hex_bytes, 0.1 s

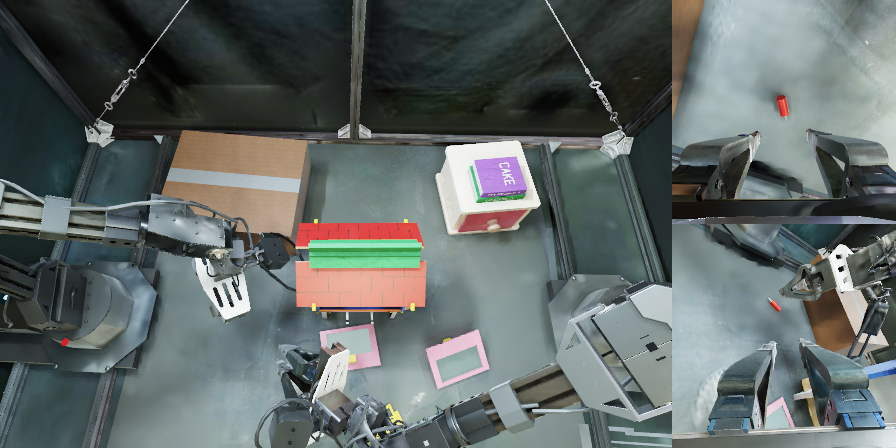R -93 682 83, -73 37 57, 26 -62 74, 21. L -226 725 189, -24 96 -12, 45 0 -89, 44. Camera 792, -1 91 42, 100 1 0

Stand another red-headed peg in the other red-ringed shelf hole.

805800802800800800A3F80E80481F80480780139E
